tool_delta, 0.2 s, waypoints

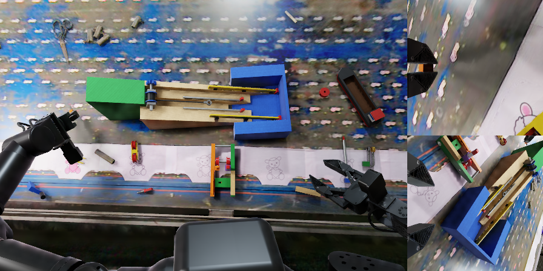R 276 900 112, -53 65 55, 72 0 70, 56. L -572 1056 350, -19 84 51, -91 5 -41, 12. Camera 1102, -7 97 24, 100 7 0

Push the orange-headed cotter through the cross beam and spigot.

R500500500500500500501 L524500435503497476488
